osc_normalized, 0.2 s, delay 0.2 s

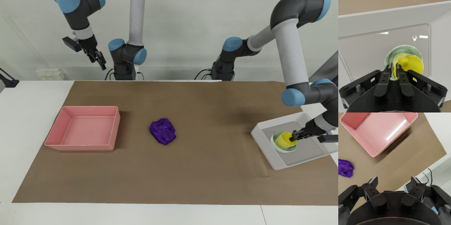R 336 -411 301, -1 -1 -100, -66 -76 1, 85. L 664 606 73, 1 -12 -99, 6 -99 12, 11. Camera 979 -61 798, -56 1 -83, 2 100 0

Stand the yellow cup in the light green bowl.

[0.000, 0.000, 0.000, 0.000, 0.000, 0.000, -1.00, -0.029, 0.032, 0.270, -0.002, 0.007, 0.000, -0.48]
